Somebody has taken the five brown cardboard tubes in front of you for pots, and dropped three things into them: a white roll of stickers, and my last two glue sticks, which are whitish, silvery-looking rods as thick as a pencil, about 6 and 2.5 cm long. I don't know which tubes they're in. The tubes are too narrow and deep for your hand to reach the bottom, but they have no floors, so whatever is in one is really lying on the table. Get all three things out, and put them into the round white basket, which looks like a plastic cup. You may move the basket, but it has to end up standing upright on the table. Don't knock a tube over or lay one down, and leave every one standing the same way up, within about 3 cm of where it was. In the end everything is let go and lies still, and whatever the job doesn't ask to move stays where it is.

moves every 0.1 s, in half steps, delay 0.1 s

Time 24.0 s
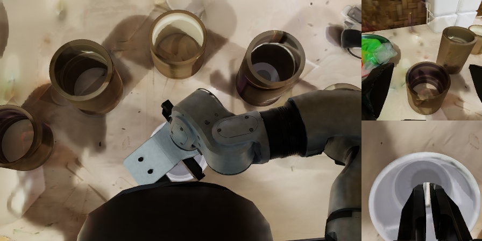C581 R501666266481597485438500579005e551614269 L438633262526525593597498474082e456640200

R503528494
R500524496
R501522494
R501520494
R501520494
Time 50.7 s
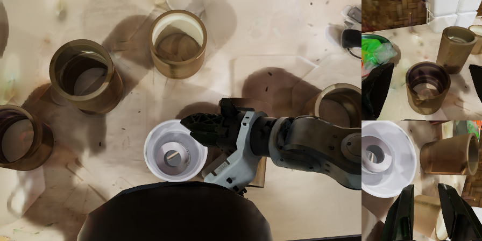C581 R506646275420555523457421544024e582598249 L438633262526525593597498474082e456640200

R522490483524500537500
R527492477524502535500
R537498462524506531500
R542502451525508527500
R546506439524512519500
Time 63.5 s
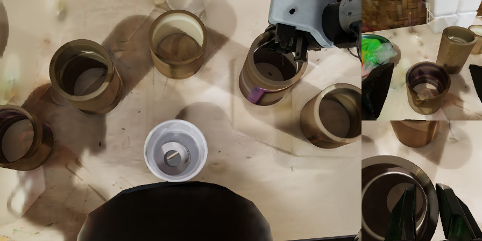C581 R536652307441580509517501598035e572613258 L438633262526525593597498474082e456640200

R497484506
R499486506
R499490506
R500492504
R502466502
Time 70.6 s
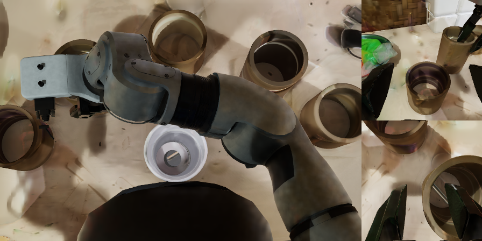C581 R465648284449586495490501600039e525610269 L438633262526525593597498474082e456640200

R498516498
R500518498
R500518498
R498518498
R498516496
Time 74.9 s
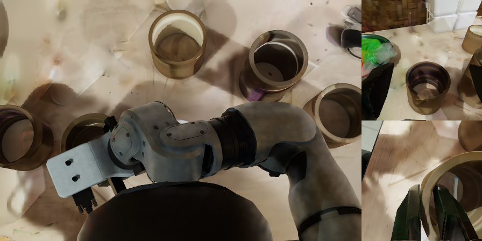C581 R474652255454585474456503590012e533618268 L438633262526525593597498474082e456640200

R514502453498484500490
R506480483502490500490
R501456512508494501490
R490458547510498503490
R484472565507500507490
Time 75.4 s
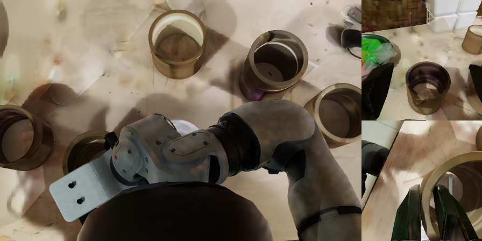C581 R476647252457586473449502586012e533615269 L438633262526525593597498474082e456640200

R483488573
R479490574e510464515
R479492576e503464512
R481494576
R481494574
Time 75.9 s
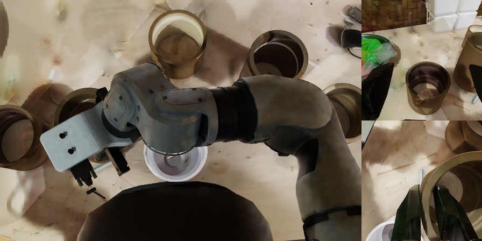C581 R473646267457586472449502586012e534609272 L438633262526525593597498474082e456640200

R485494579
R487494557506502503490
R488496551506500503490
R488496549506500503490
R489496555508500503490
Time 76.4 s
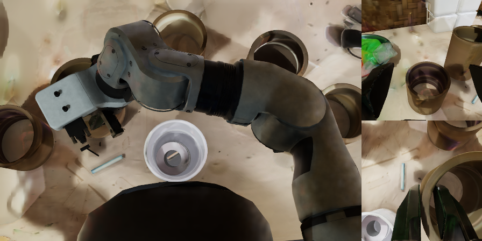C581 R471647278457585471449504586012e531606272 L438633262526525593597498474082e456640200

R493494541508502503490
R495502526506500503490
R494508517506500503490
R494512513506500503490
R496512514506500503490
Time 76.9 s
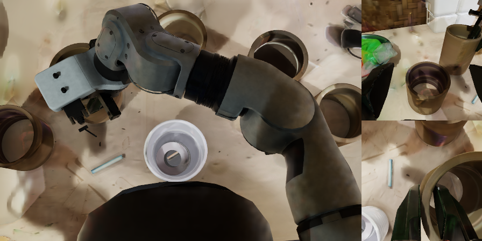C581 R470650282457585471449504586012e529606271 L438633262526525593597498474082e456640200

R496510514506500503490
R496508514506500503490
R496510514506500503490
R496508514506500503490
R496508514506502503490
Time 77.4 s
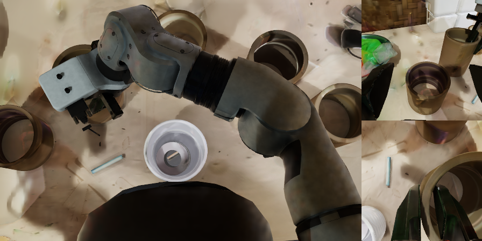C581 R470651282456585470448504585012e529607271 L438633262526525593597498474082e456640200

R496508514508504501490
R499506510506504501490
R499506512506504501490
R499506512506504501490
R501506512506504501490
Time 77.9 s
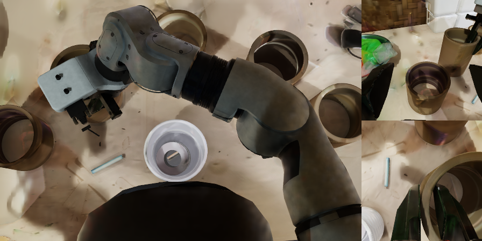C581 R470652282456585470447503585012e528607271 L438633262526525593597498474082e456640200

R501506512506504501490
R501506512506504501490
R501506512504504500490
R501506512504504500490
R501506512504504500490
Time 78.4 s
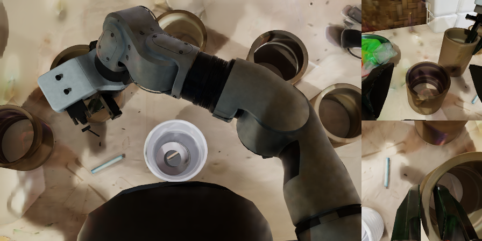C581 R470652282456585470447502585012e528607271 L438633262526525593597498474082e456640200

R499506512504504500490
R499506510504504500490
R499506510506504501521
R499506510506504501521
R501502508504504500515
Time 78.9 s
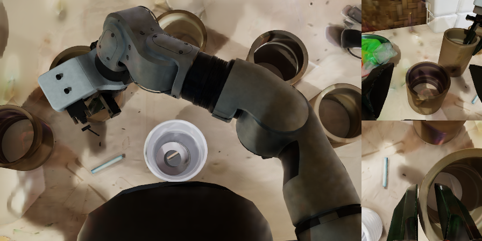C581 R470653283456585472449502586030e528607271 L438633262526525593597498474082e456640200

R499496506
R500496504
R500496504
R500496504
R500464502
R500430502
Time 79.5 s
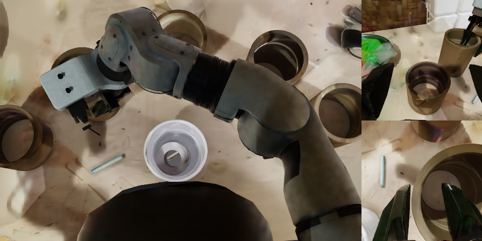C581 R470652284455586474450500587031e528606271 L438633262526525593597498474082e456640200

R501420478505500489500
R499428456509500479500
R506458436514502467500
R510486431515504461500
R512522433515504461500
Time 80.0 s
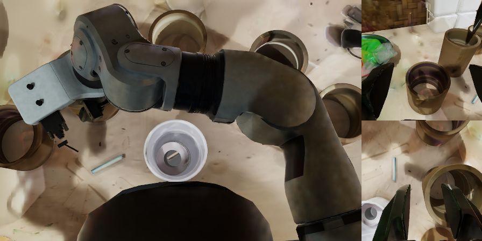C581 R470638276470594483449499586031e525597271 L438633262526525593597498474082e456640200

R513542445514506465500
R512562463511506475500
R511570479510506483500
R509578489507504489500
R505578493507504491500
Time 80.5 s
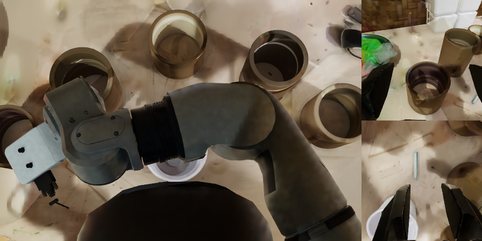C581 R472650266487599490450502586031e517599267 L438633262526525593597498474082e456640200

R504550500505502495500
R504546502505502495500
R502546500505502495500
R502552498505502495500
R502532502
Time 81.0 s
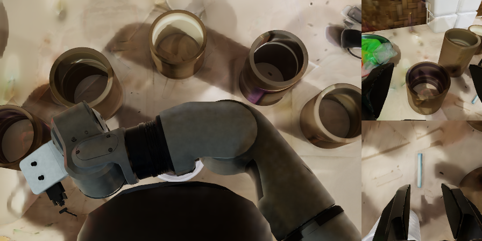C581 R472662264492599493451502587031e515606265 L438633262526525593597498474082e456640200

R502528500
R502526498502500498500
R502528496
R500524498
R500522498502500496500
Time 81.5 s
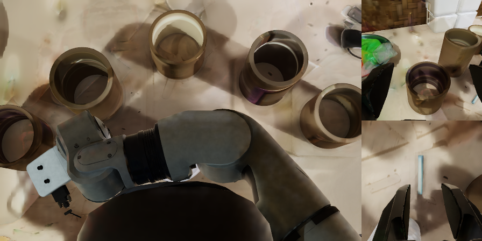C581 R473667264492600494451501587031e515609263 L438633262526525593597498474082e456640200

R500520498
R502520500
R502520496
R502516498
R500510498
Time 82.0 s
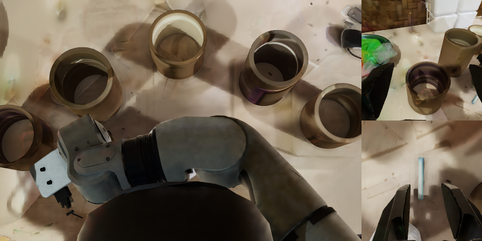C581 R473670264494600495452501588031e514611262 L438633262526525593597498474082e456640200

R500506498
R500504498
R500504498
R500504498
R502504498
hold
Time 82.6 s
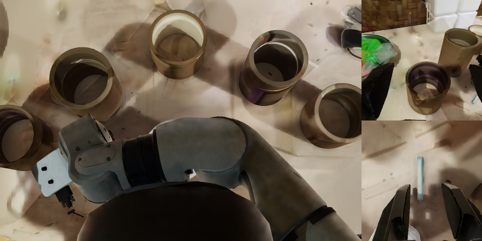C581 R473670265494600496452501588031e514612262 L438633262526525593597498474082e456640200

hold
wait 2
R500510496
R501516494
R502520496
R502516498
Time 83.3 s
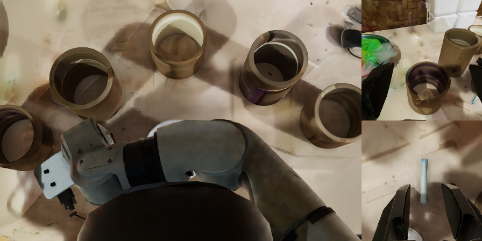C581 R473673263494600495452501588031e514613261 L438633262526525593597498474082e456640200

R502514498
R500514498
R500514498
R500514498
R500510500
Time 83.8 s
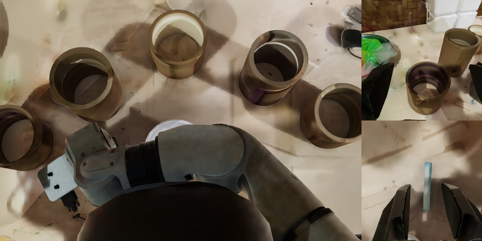C581 R473675263494600496452501587031e514615260 L438633262526525593597498474082e456640200

R502508498
R504508498
R504508498
R502508496
R502508496
R504508498
R504508498
R504508498
R504508498
R504508498
R502508496
R502508496
R504508498
R504508498498500498469
R504508498498500498469
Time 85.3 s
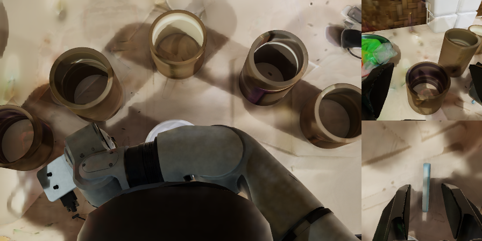C581 R473675263494600496451501587018e514615260 L438633262526525593597498474082e456640200

R506508499500502498482
R504508500
R504508500
R506508503
R506476503
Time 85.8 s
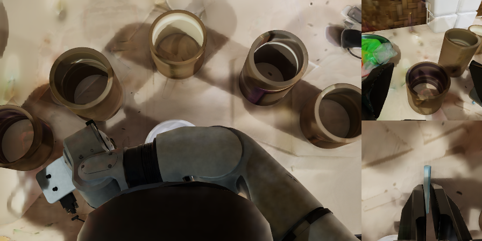C581 R473675262494600495451501587005e514613261 L438633262526525593597498474082e456640200

R508444501
R520410498494500497496
R531394496488498497496
R545406495486498496496
R549422492484498496496
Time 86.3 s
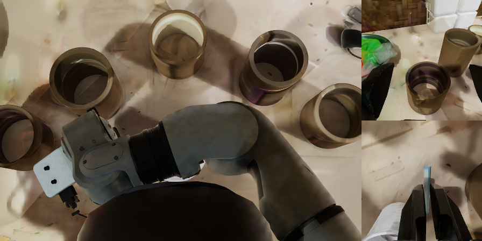C581 R478659265496600495450503587005e519606267 L438633262526525593597498474082e456640200

R559448495484498496496
R563466497485496494496
R563484497485496494496
R553492498487496494496
R545498497488496497496
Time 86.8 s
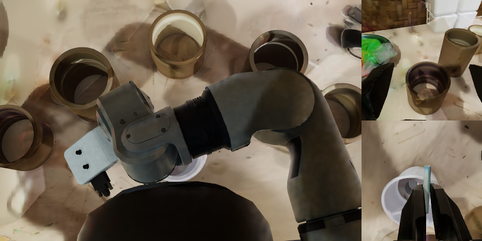C581 R493653266501599485451514586005e529600272 L438633262526525593597498474082e456640200

R525496497492496499496
R520498498494498499496
R518498500494498499496
R520498502e518484504
R516498500494500499496e514482504
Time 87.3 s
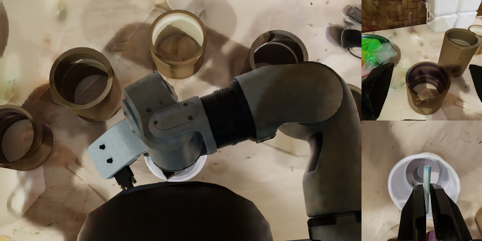C581 R498654267503598481450518585005e535600274 L438633262526525593597498474082e456640200

R514498500
R512498499
R512496503498498500496
R512496501
R508496501
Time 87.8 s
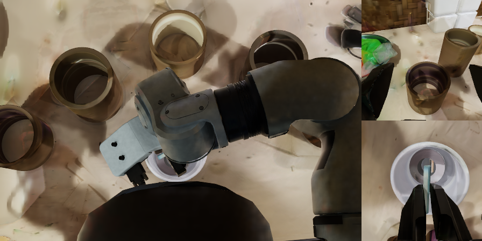C581 R502655267504598478450521584005e538598274 L438633262526525593597498474082e456640200

R502494500
R498494500
R498494500
R498494502
R498494502
R498494500
R498494502
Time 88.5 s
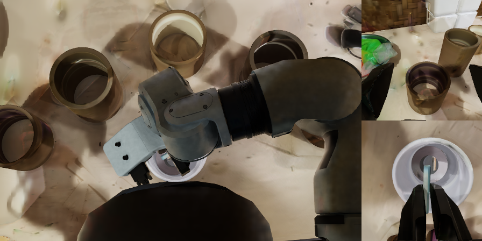C581 R502655266504597478450522584005e539598274 L438633262526525593597498474082e456640200

R498496502
R500496502
hold
hold
hold
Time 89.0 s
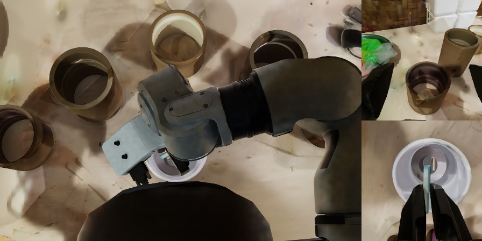C581 R502654267504597478450521584005e539598274 L438633262526525593597498474082e456640200

hold
R498518500
R496532498
R494540497
R496536503
R498530504
R500526504
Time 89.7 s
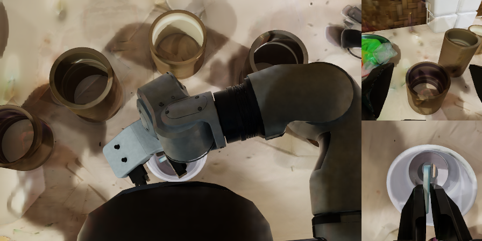C581 R502660266504597477451522584005e538602274 L438633262526525593597498474082e456640200

R500522500
R500520500
R500520500
R500520500
R500518500
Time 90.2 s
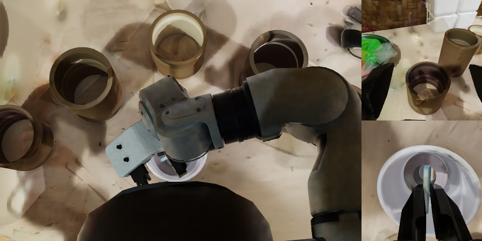C581 R502664266504597477451522584005e538604273 L438633262526525593597498474082e456640200

R498512500
R498508500
R498506500
R500504498
R500504498
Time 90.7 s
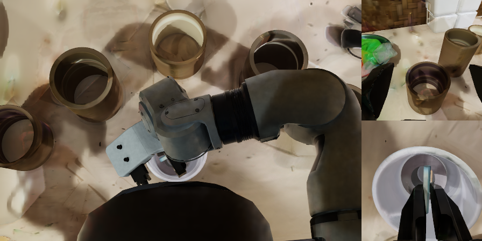C581 R501665266504597478451521584005e538605273 L438633262526525593597498474082e456640200

hold
hold
hold
hold
hold
R500500500498500500534
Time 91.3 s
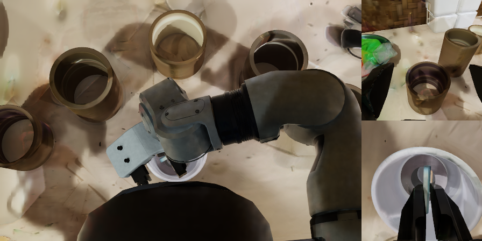C581 R502665266504597478450521584005e538605273 L438633262526525593597498474082e456640200

R500500500498500500534
R500500500498500500524
R500500500500502498505
hold
hold
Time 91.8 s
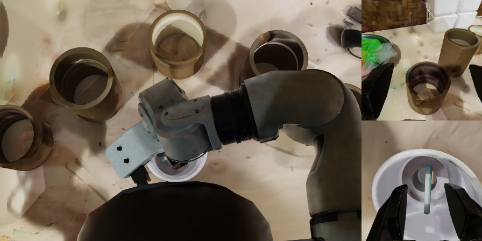C581 R501665266504597477450522584038e538604273 L438633262526525593597498474082e456640200

hold
R500472502
R500444502
R498414498
R499400494
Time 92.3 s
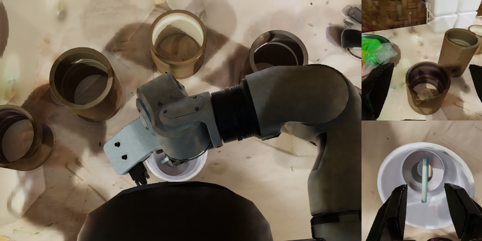C581 R501658267505598479451521584038e538601274 L438633262526525593597498474082e456640200

R499432492
R499470492
R501494494
R500496498
hold
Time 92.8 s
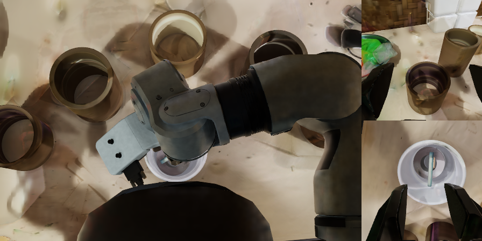C581 R501649267505597478450522584038e538594274 L438633262526525593597498474082e456640200

hold
hold
hold
hold
hold
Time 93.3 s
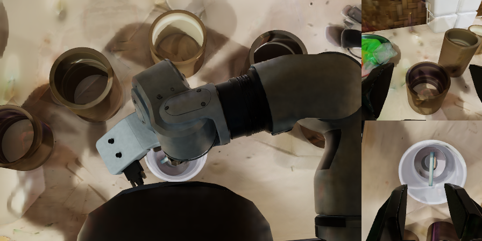C581 R501649266504597477451522584038e538594274 L438633262526525593597498474082e456640200

hold
hold
hold
hold
hold
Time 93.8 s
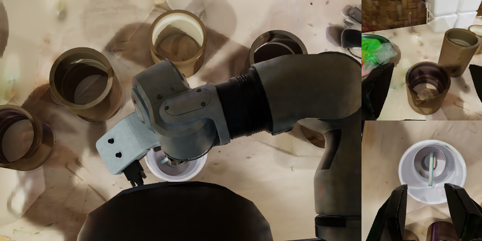C581 R501649266504597477451522584038e538594274 L438633262526525593597498474082e456640200

hold
hold
hold
hold
hold
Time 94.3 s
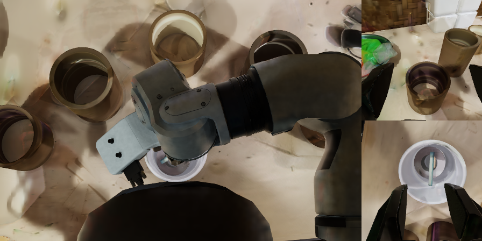C581 R501649266504597477451522584038e538594274 L438633262526525593597498474082e456640200

done
